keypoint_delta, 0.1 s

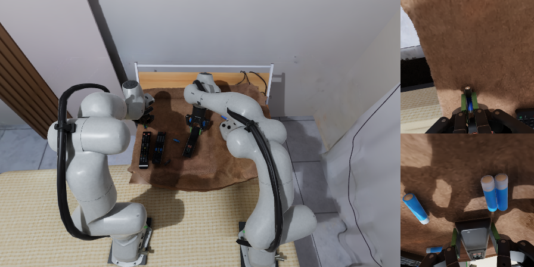R -4 1098 657, -14 86 -48, 96 0 -28, 50. L -300 1093 696, 1 100 -1, 100 0 2, 10. Camera 1112, 2 86 51, 100 -2 0

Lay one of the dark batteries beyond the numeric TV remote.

R500500500538500489462500511 L500504501490500500509499500
